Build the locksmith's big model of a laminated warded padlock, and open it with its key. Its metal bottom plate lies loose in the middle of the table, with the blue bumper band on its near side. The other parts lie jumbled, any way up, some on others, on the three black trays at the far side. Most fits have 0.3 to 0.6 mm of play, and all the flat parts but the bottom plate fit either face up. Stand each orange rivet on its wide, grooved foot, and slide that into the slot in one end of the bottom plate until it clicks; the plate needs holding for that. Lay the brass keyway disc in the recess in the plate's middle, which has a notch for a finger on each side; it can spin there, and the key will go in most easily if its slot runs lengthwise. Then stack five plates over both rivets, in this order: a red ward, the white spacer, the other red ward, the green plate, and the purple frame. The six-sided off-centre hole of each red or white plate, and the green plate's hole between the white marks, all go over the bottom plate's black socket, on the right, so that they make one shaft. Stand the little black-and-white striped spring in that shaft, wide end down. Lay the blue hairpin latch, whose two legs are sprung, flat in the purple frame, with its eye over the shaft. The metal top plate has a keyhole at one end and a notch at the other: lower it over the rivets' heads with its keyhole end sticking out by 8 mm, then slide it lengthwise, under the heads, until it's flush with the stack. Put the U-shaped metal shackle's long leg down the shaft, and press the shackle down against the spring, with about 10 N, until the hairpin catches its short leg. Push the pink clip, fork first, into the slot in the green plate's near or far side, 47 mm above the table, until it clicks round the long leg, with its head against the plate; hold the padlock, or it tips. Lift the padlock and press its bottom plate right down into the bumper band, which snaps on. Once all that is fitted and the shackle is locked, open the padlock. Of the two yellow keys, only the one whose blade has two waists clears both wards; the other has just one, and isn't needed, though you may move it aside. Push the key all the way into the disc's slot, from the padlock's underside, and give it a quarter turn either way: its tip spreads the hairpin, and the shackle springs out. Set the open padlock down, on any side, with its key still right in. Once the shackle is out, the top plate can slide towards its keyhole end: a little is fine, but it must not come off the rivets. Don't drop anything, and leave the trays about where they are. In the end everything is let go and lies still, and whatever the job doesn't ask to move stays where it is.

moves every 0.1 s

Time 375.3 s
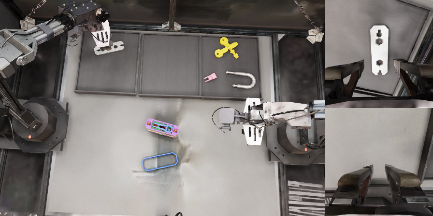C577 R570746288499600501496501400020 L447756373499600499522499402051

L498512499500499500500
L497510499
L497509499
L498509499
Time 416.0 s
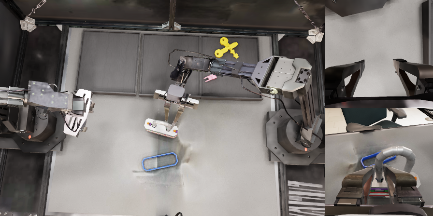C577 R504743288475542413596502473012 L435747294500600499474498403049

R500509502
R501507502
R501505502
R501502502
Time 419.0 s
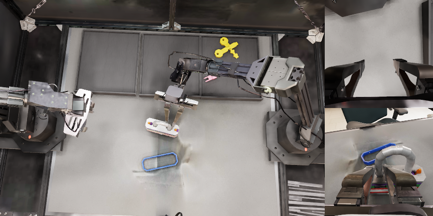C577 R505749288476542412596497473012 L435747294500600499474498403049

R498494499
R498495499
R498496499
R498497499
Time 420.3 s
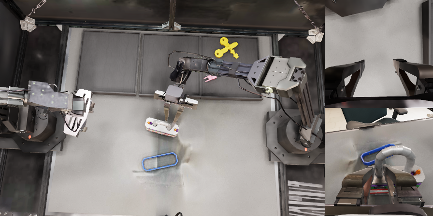C577 R504748289476542413596498472014 L435747294500600499474498403049

R500500500500500500517
R501501500500500500513
R502504500
R502504500
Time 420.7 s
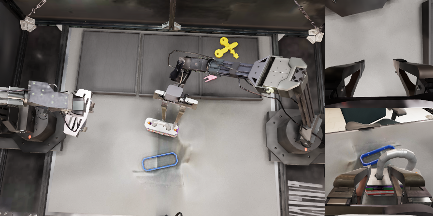C577 R504747289475542413596499472027 L435747294500600499474498403049

R502504500
R502505500
R502503500
R501503500
R501503500
R501503500
R501502500
R501502500
hold
R500502500
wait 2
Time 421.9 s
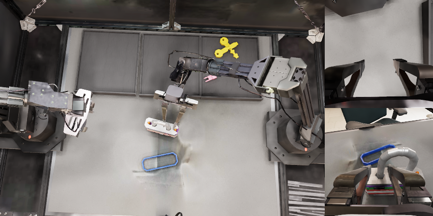C577 R504747289476542413596499472027 L435747294500600499474498403049

hold
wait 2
R501497505 L503501500501507495500
R503495511 L506501500503514490500
R505491520 L508502500504518488500
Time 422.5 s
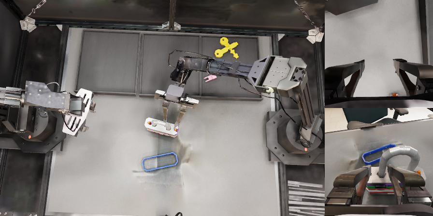C577 R505747290477542412596498474027 L437747294507600500465502406049

R506488529 L507503500505519488500
R506489528501505494500 L508504499506519488500
R506493522501510487500 L507504500506520488500
R506494516502512484500 L507504499507520489500
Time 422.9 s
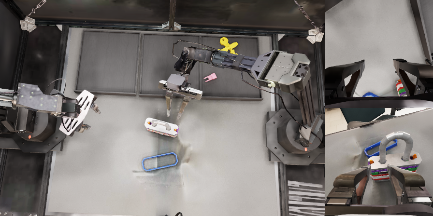C577 R508746298475544414593486466027 L440748294523597502446514417049

R507493513502513484500 L508504500507520489500
R508495512502513483517 L508504499508520490500
R508496513501514483517 L509503499509519490500
R507496513501514484509 L509504499509520491500
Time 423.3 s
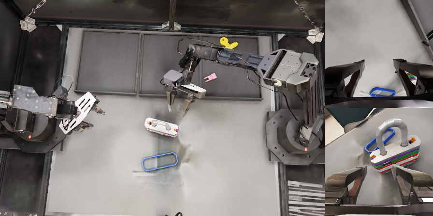C577 R511747301473550418581465452043 L443749294536593504432529433049

R508497513501514484500 L510504499510521490500
R507496513502514484500 L509504500510520491500
R508497512501514484500 L509504499511520491500
R508497513501515485500 L509504499511519491500
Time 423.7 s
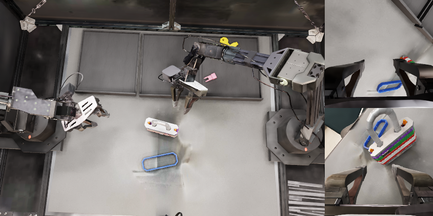C577 R514748304471555422561448440043 L446750294548588504423545455049

R508497513501515485500 L510503500512519491500
R508497513501516485500 L510504499512520492500
R508497512501516485500 L510503499513520493500
R509497514501516485500 L509505500513519494500
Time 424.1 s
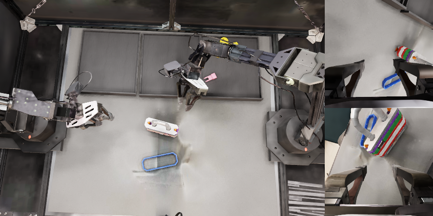C577 R517748307469561427536436432043 L450750294558581503421558481049

R508497513501516486500 L509506501513518494500
R508498514501516486500 L510506502514518493500
R508498513500517486500 L510506501514518493500
R509498513500517486500 L510506501514518494500
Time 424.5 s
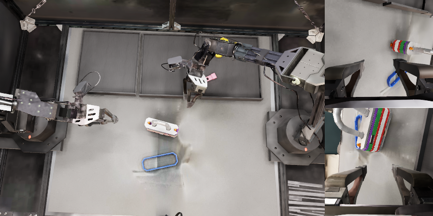C577 R520749311467566432507430429043 L454751294567575502425566508049

R509498513500517486500 L510505500515518494500
R509498514501517487500 L510504501515518494500
R507497513501517488500 L510505500515517494500
R507498512500516489500 L510505500514516495500
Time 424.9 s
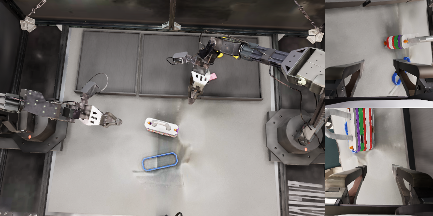C577 R523750314466570437479430432043 L458752294573569500436568535049

R507498511500514490500 L508505500512513495500
R506498511501512492500 L506505500510511496500
R505497510501511493500 L507502500509510495500
R505497510501512493500 L506503501510510496500
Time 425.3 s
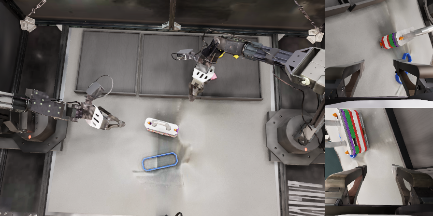C577 R525751316466573441460432438043 L461754294577564498445566551049

R505497510501512493500 L506503500510511496500
R504497509501508496500 L504502500507508497500
R502496506501504499500 L502501500504504498500
R501497504 L500500499502502499500
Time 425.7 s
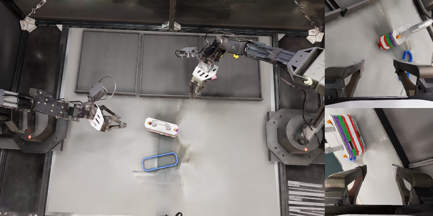C577 R527751318466575443451434443043 L463754295578562497452564560049

R500496503
R500496504 L498500499
R500496504 L498500498
R500497503 L499501498
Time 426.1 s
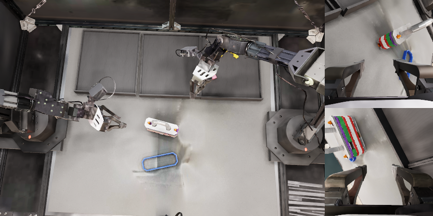C577 R527750318465575444451434442043 L462754294578562497452564560049

L499500499
hold
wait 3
R502501504500507496500 L505501500506506497500
R506502507499513491500 L510502500511511494500
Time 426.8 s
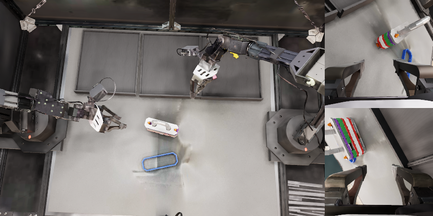C577 R527750319464576446446436445043 L463754294580560495457562566049

R508503510499518488500 L512504501514514493500
R509503511498519487500 L513503502514514492500
R509503511498519488500 L513503502515513492500
R510504510498519488500 L515501503515513491500
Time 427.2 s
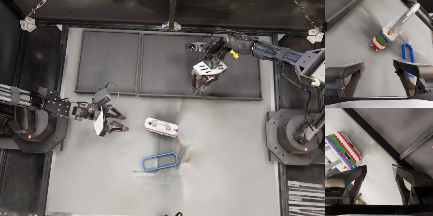C577 R530751323464580452426444463043 L467757294584554490476551583049

R509504511498519489500 L517500503515513490500
R509505511498519489500 L518499504515512489500
R509504511498520489500 L518499503515512488500
R510505510498520489500 L518499503515512487500
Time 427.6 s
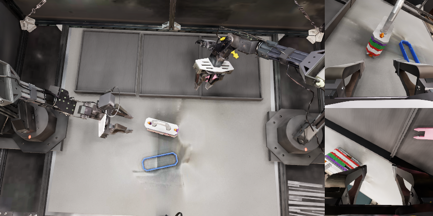C577 R533752326464583457412454486043 L472758294588545485498536593049

R510504510498520490500 L517499504514510486500
R509505510498520490500 L518499504514509486500
R510505511498520490500 L517499503514509485500
R510505511498520490500 L517499503514509485500
